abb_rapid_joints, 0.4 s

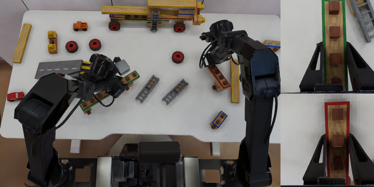R joints 8 140 -99 39 2 -10, 446 -260 32, 16 5 -99, 33 -95 0, 31. L joints -27 118 -48 -17 -17 21, 343 97 71, 35 -51 -79, -82 -57 1, 31. Camera -1 33 954, 32 0 -95, 0 -100 0
T_ROB_R: MoveAbsJ [8.4,140.0,-98.6,39.3,2.3,-10.4], vmax, fine, tool0;
T_ROB_R: g_MoveTo 31.3;
T_ROB_L: MoveAbsJ [-27.5,118.0,-47.9,-16.6,-16.9,21.3], vmax, fine, tool0;
T_ROB_L: g_MoveTo 31.3;

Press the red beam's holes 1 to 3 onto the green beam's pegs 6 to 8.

T_ROB_R: g_MoveTo 0.0;
T_ROB_L: MoveAbsJ [-32.3,113.5,-46.5,-12.2,-20.8,27.7], vmax, fine, tool0;
T_ROB_L: g_MoveTo 0.0;
